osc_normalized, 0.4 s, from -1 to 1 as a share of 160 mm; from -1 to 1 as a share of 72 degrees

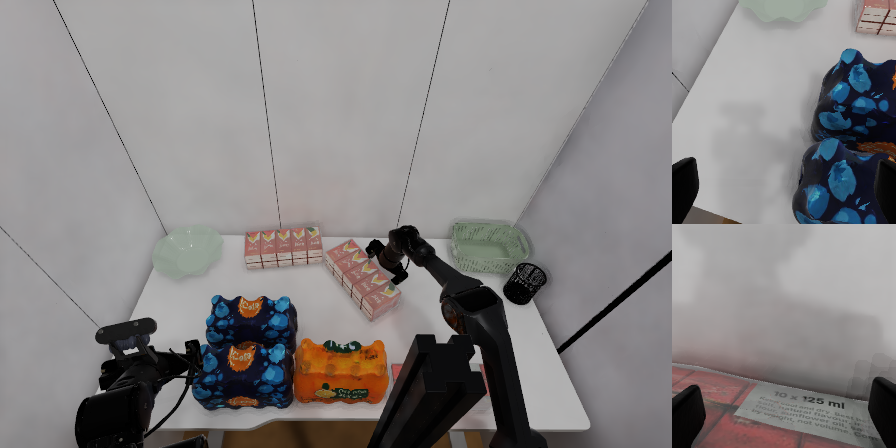R 513 -118 53, 28 10 -95, -73 -63 -28, 90. L 146 348 271, 65 21 -73, 29 -96 -2, 99. Camera -115 51 891, 70 -2 -72, 0 -100 3

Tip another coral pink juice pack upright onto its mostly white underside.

[0.087, -0.123, 0.045, 0.001, -0.005, -0.004, -0.81, 0.000, 0.000, 0.000, 0.000, 0.000, 0.000, -0.99]
